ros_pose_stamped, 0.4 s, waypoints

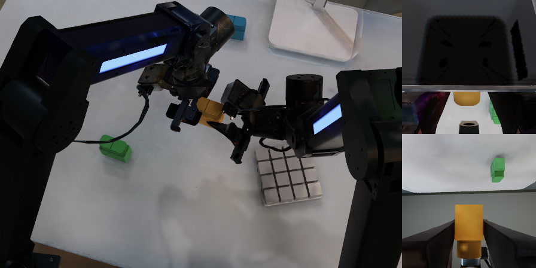R 346 -25 176, 21 87 -45, -97 24 1, 31. L 353 13 182, -3 -10 -99, -97 24 0, 46. Camera -25 -47 956, 39 6 -92, 14 -99 0
right_pose: {position: {x: 0.3455, y: -0.0247, z: 0.1756}, orientation: {x: -0.524, y: 0.673, z: 0.325, w: 0.409}}
right_gripper: {position: 0.0305}
left_pose: {position: {x: 0.3526, y: 0.0127, z: 0.1823}, orientation: {x: 0.617, y: -0.785, z: 0.031, w: 0.042}}
left_gripper: {position: 0.0463}

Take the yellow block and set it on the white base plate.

right_gripper: {position: 0.0000}
left_pose: {position: {x: 0.3525, y: 0.0155, z: 0.1972}, orientation: {x: 0.617, y: -0.785, z: 0.032, w: 0.042}}
left_gripper: {position: 0.0840}
